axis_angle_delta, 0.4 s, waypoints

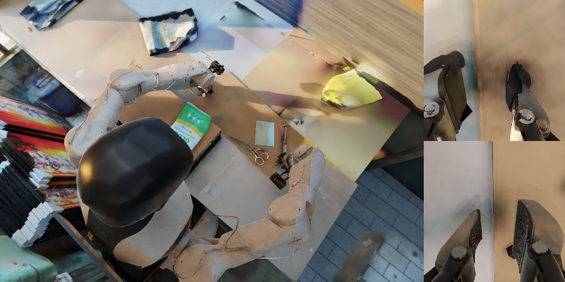R 507 -265 20, -7 19 -98, 3 98 18, 27. L 555 263 16, 22 9 -97, -3 -99 -10, 30. Camera 125 -174 1198, 20 19 -96, 68 -73 0

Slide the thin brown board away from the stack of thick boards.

right position: -0.1 0.1 -0.1; rotation: -0.27 0.70 -0.66 0.1; gripper: 2.6
left position: 0.3 0.5 0.3; rotation: -0.97 0.22 -0.03 10.2
